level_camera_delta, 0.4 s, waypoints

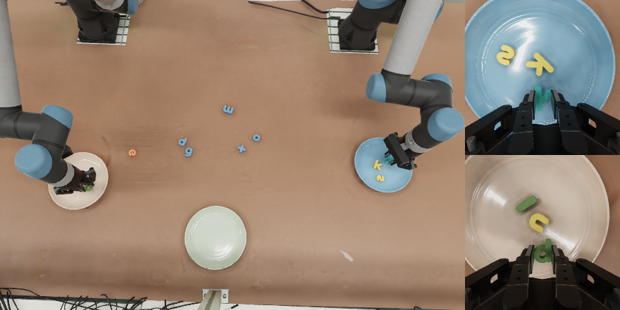R -482 993 219, 0 100 0, 86 0 52, 22. L 556 992 320, 0 100 -1, -35 1 94, 20. Camera 1032, 1 95 31, 100 -1 0

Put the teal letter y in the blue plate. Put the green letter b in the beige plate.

R500507502500500500514 L500507502501500500514
